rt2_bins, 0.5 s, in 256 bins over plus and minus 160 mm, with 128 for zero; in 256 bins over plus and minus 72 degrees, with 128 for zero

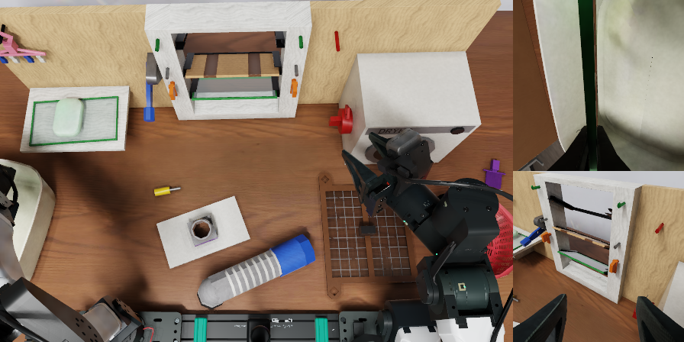R 263 -154 302, 82 54 -20, 55 -84 0, 48. L 197 521 133, 10 60 -79, -11 -79 -61, 5. Camera 13 8 914, 33 0 -94, 0 -100 0

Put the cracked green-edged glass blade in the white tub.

0 128 128 128 128 128 128 122 128 128 102 128 128 128 255
